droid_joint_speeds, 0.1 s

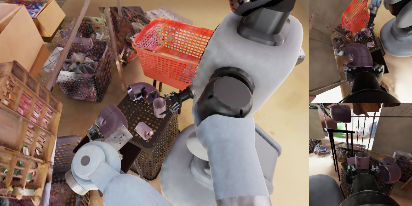R joints -94 54 8 110 3 6 -12, 286 -45 452, 63 67 -40, 76 -65 10, 64. L joints 140 -31 -104 -131 -8 -11 55, 301 309 682, 43 -44 -79, -83 15 -54, 97. Camera -7 522 1334, 30 -53 -79, -87 -49 0

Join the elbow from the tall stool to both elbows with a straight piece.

[0.09, -0.13, -0.09, 0.31, -0.33, -0.51, -0.04, 0.78, 0.01, -0.17, 0.09, -0.12, 0.02, -0.08, -0.11, 0.46]
